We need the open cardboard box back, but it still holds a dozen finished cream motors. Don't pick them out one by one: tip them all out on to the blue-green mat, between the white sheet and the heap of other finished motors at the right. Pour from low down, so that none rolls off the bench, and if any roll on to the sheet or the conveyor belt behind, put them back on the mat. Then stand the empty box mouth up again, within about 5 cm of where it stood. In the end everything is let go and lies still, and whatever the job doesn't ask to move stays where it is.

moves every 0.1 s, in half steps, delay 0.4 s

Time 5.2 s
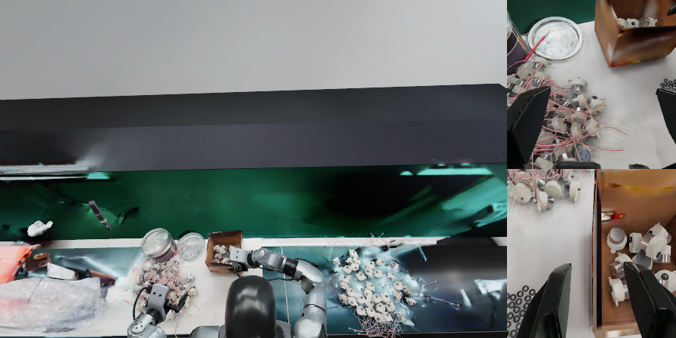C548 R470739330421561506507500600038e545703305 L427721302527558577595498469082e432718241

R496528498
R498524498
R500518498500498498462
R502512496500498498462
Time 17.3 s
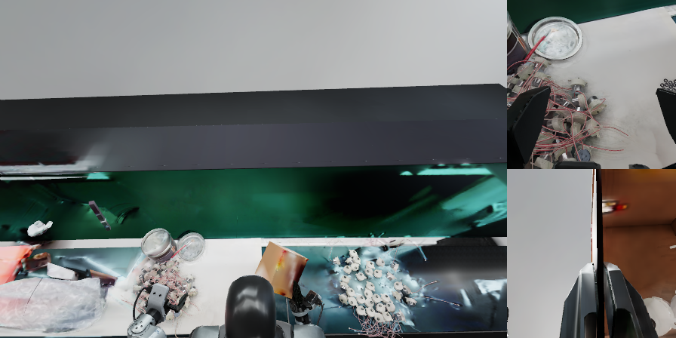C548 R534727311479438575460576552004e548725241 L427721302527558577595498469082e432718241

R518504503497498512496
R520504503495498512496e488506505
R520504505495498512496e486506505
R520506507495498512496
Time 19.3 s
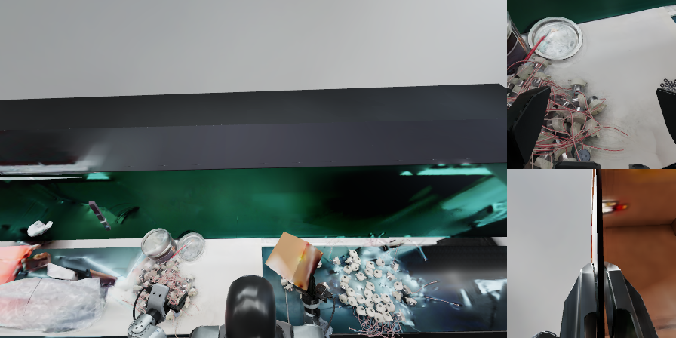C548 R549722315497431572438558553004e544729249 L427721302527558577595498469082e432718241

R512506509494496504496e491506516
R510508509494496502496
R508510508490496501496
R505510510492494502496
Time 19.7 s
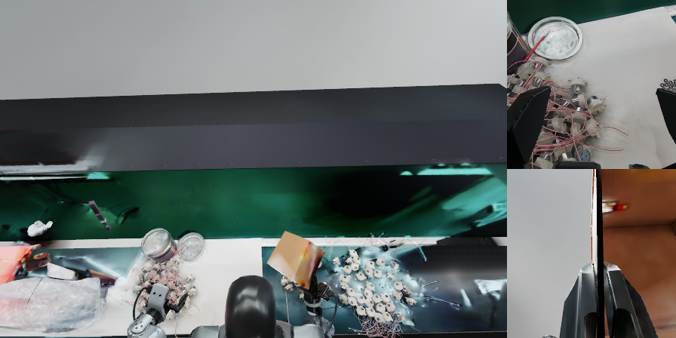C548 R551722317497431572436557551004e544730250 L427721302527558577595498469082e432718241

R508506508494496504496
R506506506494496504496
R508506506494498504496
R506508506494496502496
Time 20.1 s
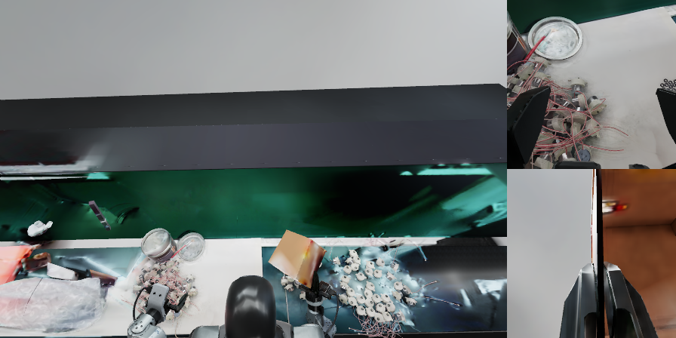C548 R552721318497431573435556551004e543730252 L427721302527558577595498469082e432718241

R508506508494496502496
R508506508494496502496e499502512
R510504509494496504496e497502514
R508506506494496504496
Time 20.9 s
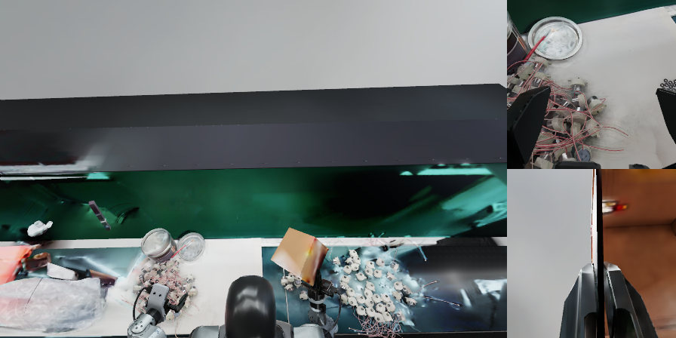C548 R555720319499431572433555551004e543731255 L427721302527558577595498469082e432718241

R500506504
R500508504494496502496
R500508504494496502496
R500508504494496502496
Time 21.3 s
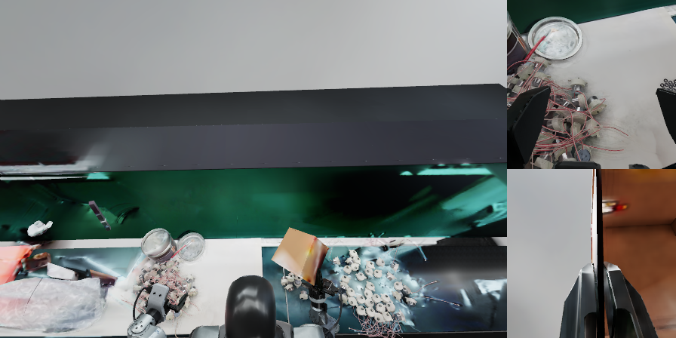C548 R555720320498431573433555550004e544731255 L427721302527558577595498469082e432718241

R500506502
hold
hold
hold
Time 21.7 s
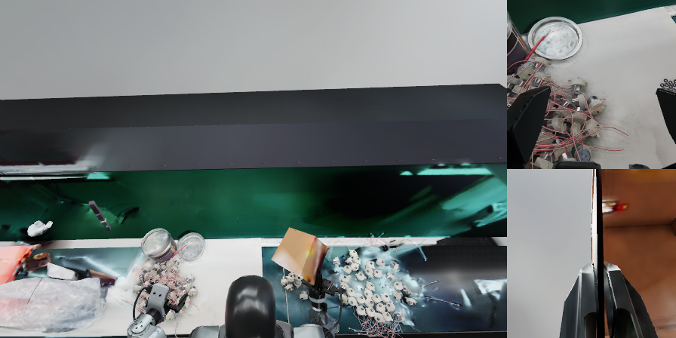C548 R555720320498432573432555549004e544731256 L427721302527558577595498469082e432718241

hold
R494498504500498498496e502500502
R475492517502490494496e503500512
R444484535505478486496e505502524
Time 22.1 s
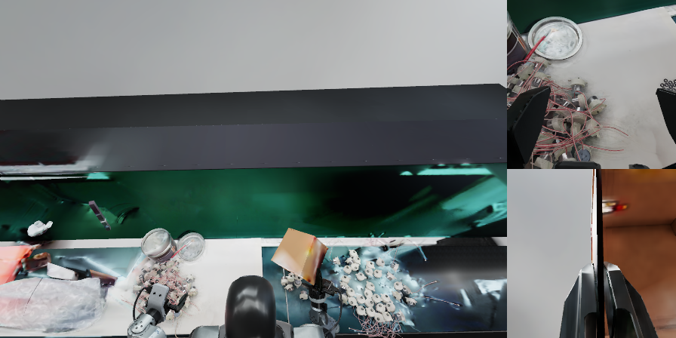C548 R555721320498433574431555547004e544731256 L427721302527558577595498469082e432718241

R405474549509464476496e506502540
R371470555510454464496e507500550
R343464552514446455496e507496560
R321462542521442445496e506492570
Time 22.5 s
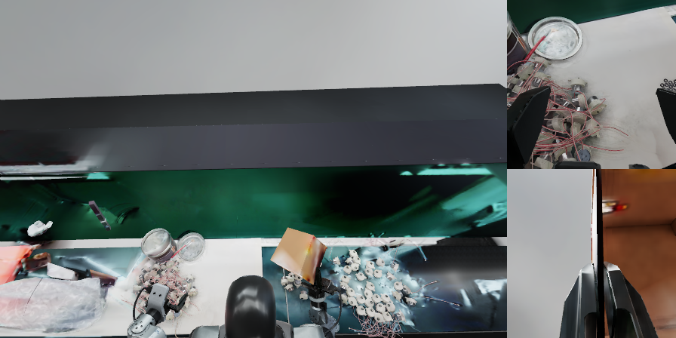C548 R554720322495433574431556546004e544731257 L427721302527558577595498469082e432718241

R308462526528440435496e506486578
R301470505534442428496e504478582
R307482484544444420496e499472584
R317496468555450417496e497464586
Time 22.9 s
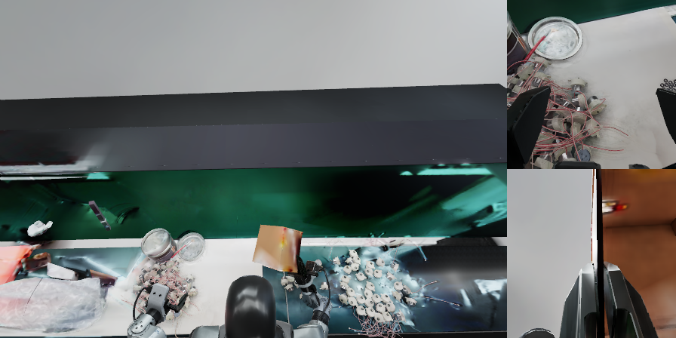C548 R532714331461432562433567531004e546730266 L427721302527558577595498469082e432718241

R336514459563456413496e495456584
R360528458571464416496e494450578
R384538462579468418496e490444574
R409544473584474424496e490438568
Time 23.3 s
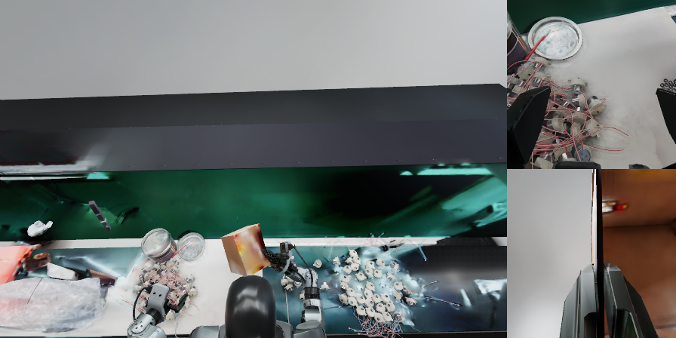C548 R499709332417450526457586527004e547726281 L427721302527558577595498469082e432718241

R433544488588480431496e491436560
R454540506589484441496e489436551
R467530518589486449496e490436544
R478520531584488458496e490438538
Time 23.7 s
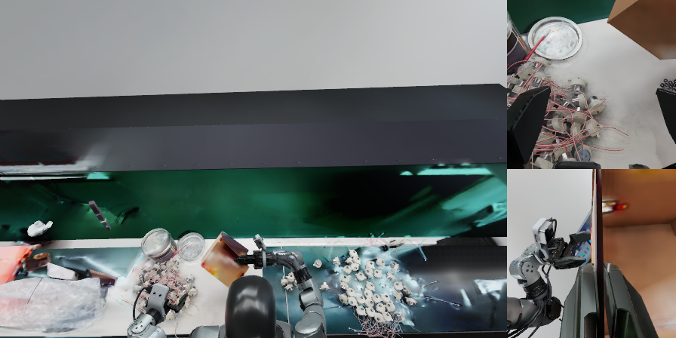C548 R476715324400498490493583556004e546717294 L427721302527558577595498469082e432718241

R484510537580490466496e490442530
R488500541571490476496e491450524
R490490542561492483496e491456518
R490480540551496491496e493466512
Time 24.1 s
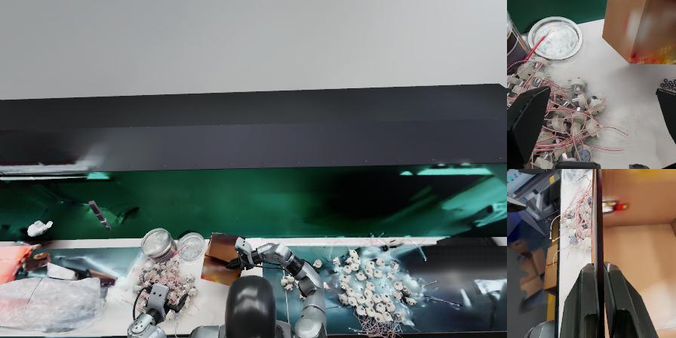C548 R470724323411543487510547588004e545706303 L427721302527558577595498469082e432718241

R488476533536498498496e496476508
R486470529526500505496e496486506
R485468527520502509496
R485464527517502511496
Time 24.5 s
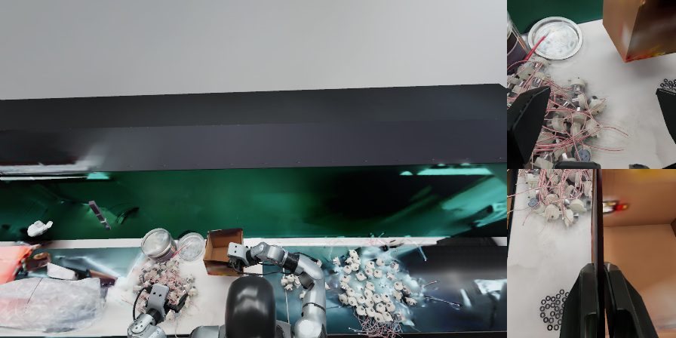C548 R470728325422563496507514599004e544698307 L427721302527558577595498469082e432718241

R485464527517502511496
R485464527517502511496
R487470523513504511496
R491480516508504506496
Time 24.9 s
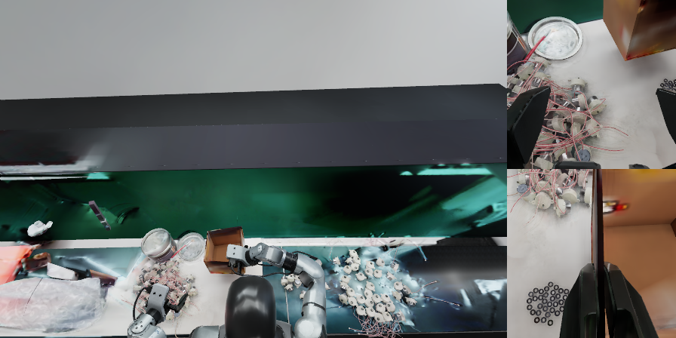C548 R470729326425566499505508600004e544696308 L427721302527558577595498469082e432718241

R496490508
R498496502
hold
hold
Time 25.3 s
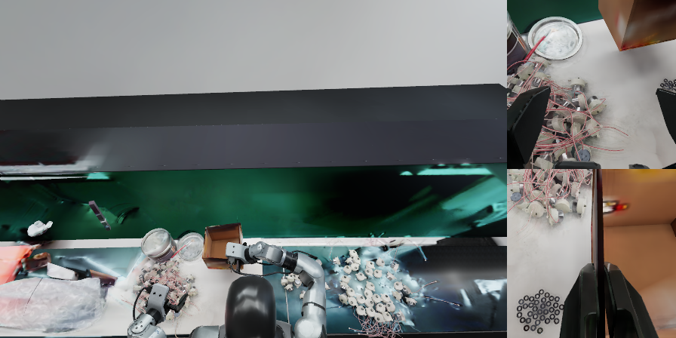C548 R469725329423563503506502600004e544695308 L427721302527558577595498469082e432718241

hold
R500512500
R500524500
R500534500
R500540496
R500540496
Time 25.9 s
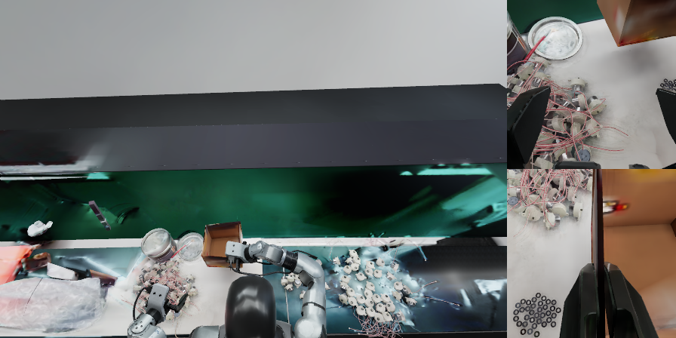C548 R469724329422563505507501600004e544695308 L427721302527558577595498469082e432718241

R500540496
R500540496
R500540494
R498538494
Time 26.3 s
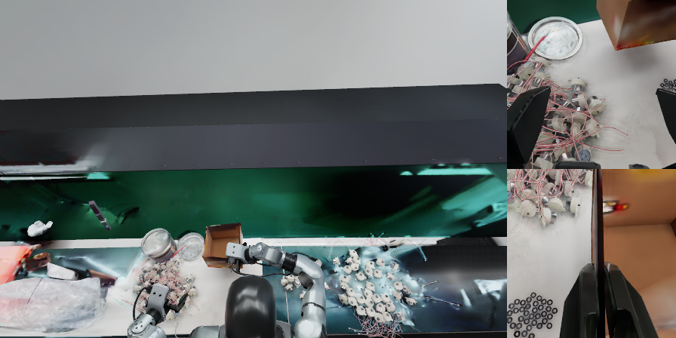C548 R468729330422563505507500600004e544698307 L427721302527558577595498469082e432718241

R498538494
R500540494
R500540492
R500538492
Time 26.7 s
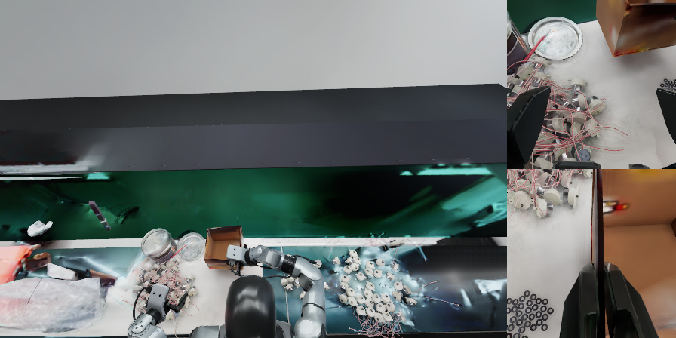C548 R469735330422563506508500600004e543701306 L427721302527558577595498469082e432718241

R499536490
R498532492
R499530490
R499520490498496500534
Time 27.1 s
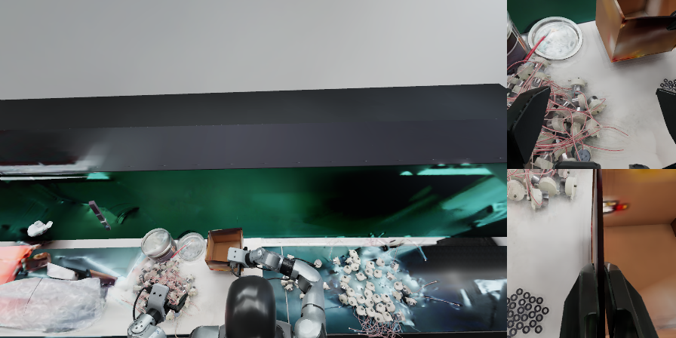C548 R469741330422563506508500600004e543704305 L427721302527558577595498469082e432718241

R501514490498496500534
R505518488494498496525
R509522488494498494507
R509522486494498494500
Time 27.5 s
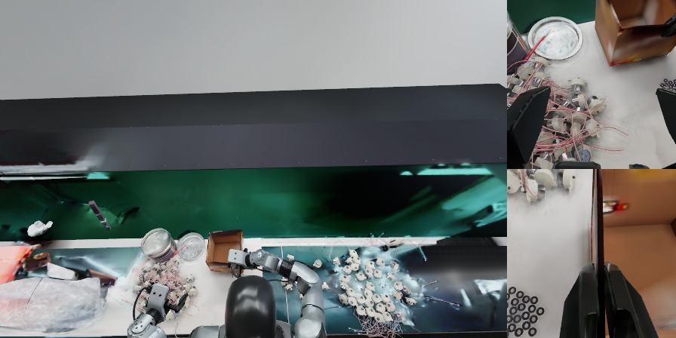C548 R468745331421562507508499600008e542706304 L427721302527558577595498469082e432718241

R509520486494498494500
R507518486494500496500
R513496491496500496523
R514474493498500498523
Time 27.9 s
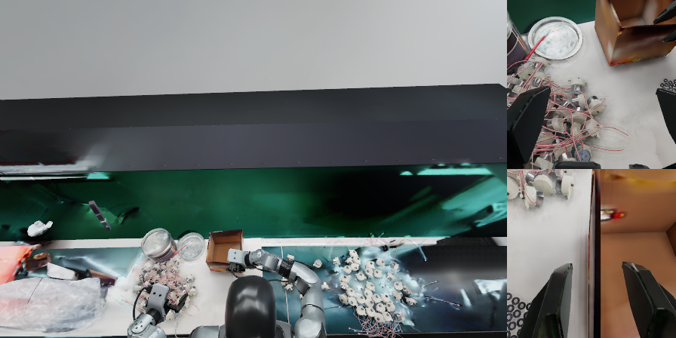C548 R467744331420560507507498600036e542706304 L427721302527558577595498469082e432718241

R516458497498500500513
R514450499
R522444499500500502523
R532440498500500502523
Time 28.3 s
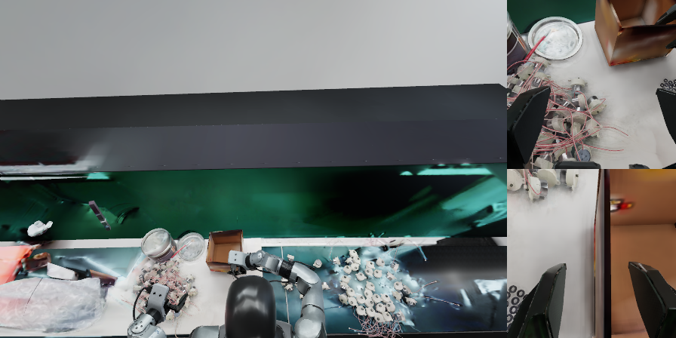C548 R469745330422563505506499600051e543706304 L427721302527558577595498469082e432718241

R536438498500500502514
R536436496
R520456495
R508476496
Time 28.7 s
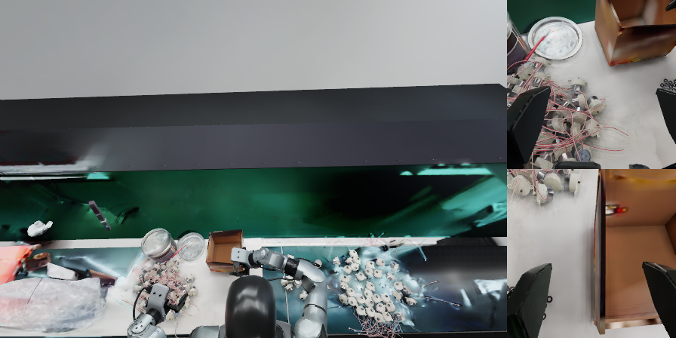C548 R473738330422563505507499600073e547702305 L427721302527558577595498469082e432718241

R498490498
R500492502
R502494504
R500494504
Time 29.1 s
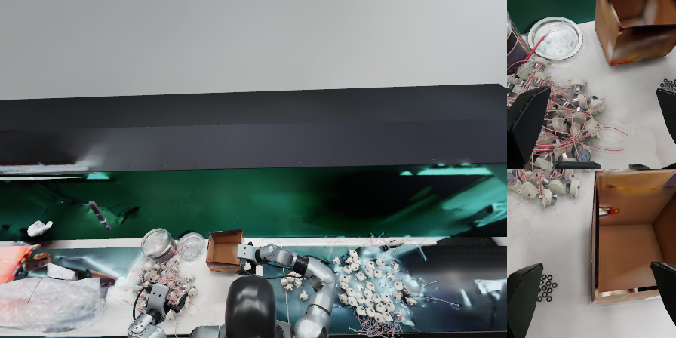C548 R478730329422563505507499600080e553697304 L427721302527558577595498469082e432718241

R500494504
R500496502
hold
hold
hold
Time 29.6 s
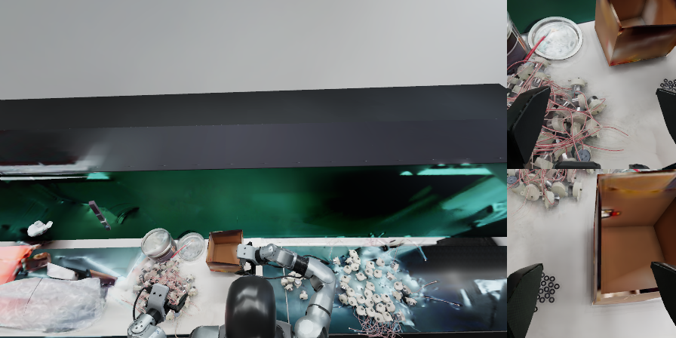C548 R478729329422562505506500600080e553697304 L427721302527558577595498469082e432718241

Re500500500
R502496498498500502500e502504498
R502492496498500506500e504510494
R502486494495500510500e509516490
R506482494495500512500e511520487
R510478497495502514500e511524485
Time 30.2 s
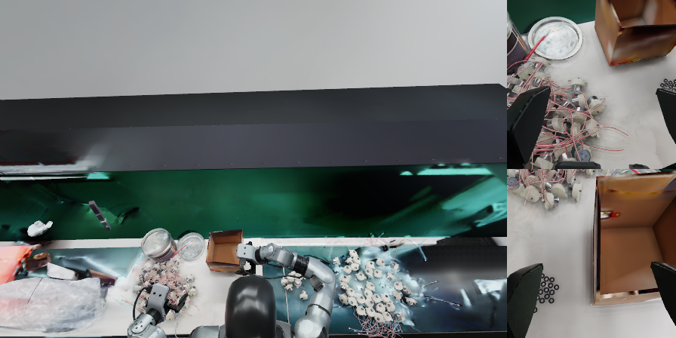C548 R478728329422562505507500600080e553697304 L427721302527558577595498469082e432718241

R514474497497504516500e515528479
R520470501497506518500e515532475
R528466504497508520500e518534471
R538466508499510520500e518534467
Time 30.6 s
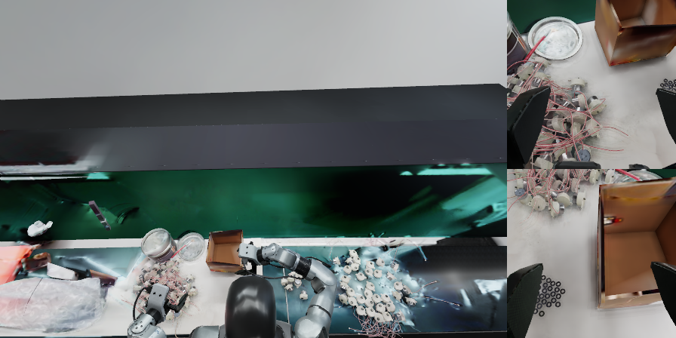C548 R479726328418557503507504600080e554700303 L427721302527558577595498469082e432718241

R546466508499512518500e520534463
R555468513501516516500e520534459
R567472514501522514500e521534453
R577478512501526514500e521534447
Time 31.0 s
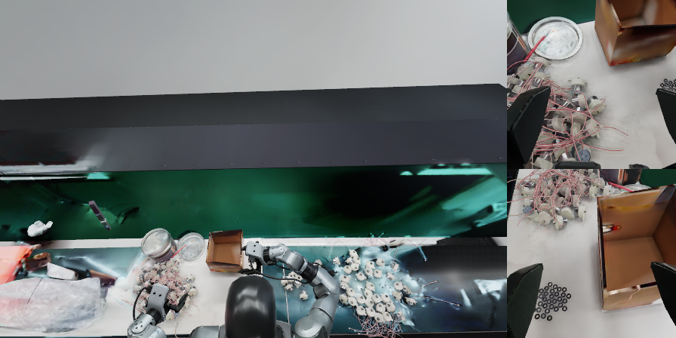C548 R483722328413548505511509599080e557705298 L427721302527558577595498469082e432718241

R588482511501528510500e521532443
R596488509502530508500e519528441
R604492504500534504500e517524437
R608498496500536500500e518520433
